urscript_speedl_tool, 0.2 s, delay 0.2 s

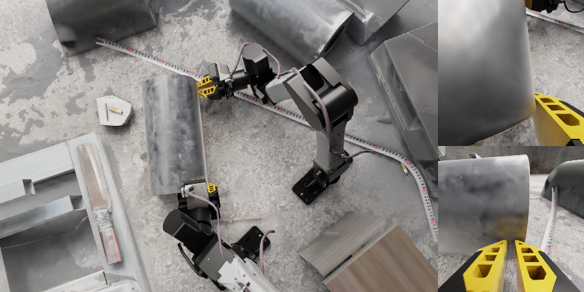R -49 922 291, -96 19 -18, -18 2 98, 10. L -56 910 0, -8 70 71, 99 -3 14, 51. Camera 981, 0 99 13, 100 0 0

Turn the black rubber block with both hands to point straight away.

speedl(in_tool([-0.003, 0.000, 0.001, 0.01, 0.01, 0.00]), a=5) # right
rq_move(227) # right
speedl(in_tool([0.004, 0.014, 0.003, 0.02, 0.01, -0.02]), a=5) # left
rq_move(147) # left
